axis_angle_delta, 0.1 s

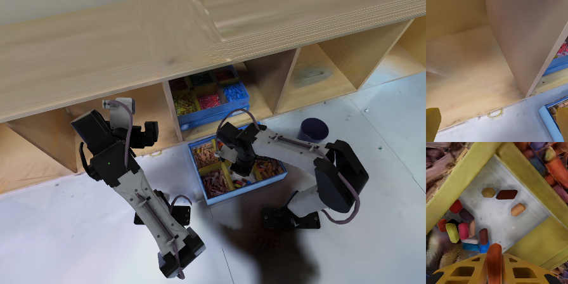R 161 -59 83, 6 -2 -100, 91 -42 6, 10. L 192 279 319, 84 2 -55, 2 -100 -2, 94. Camera -177 30 872, 49 3 -87, 3 -100 -2

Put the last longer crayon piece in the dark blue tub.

right position: 1.4 -2.2 3.8; rotation: 0.99 0.01 0.17 0.5; gripper: 0.5
left rotation: 0.73 -0.59 -0.35 0.1; gripper: 9.4
